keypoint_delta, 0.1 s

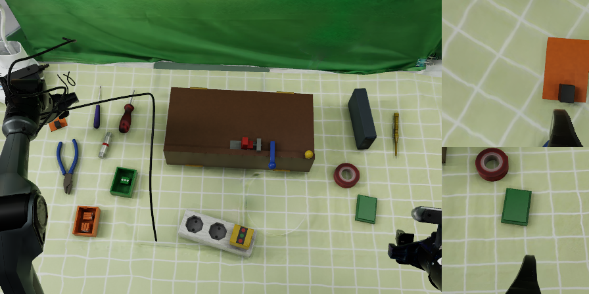R 355 849 212, 4 82 58, 100 0 -7, 58. L -384 953 517, -14 94 30, 89 -1 45, 34. Camera 1027, 0 91 42, 100 0 0

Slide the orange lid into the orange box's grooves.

R500500500495500500504500500 L499507501504501502496501499
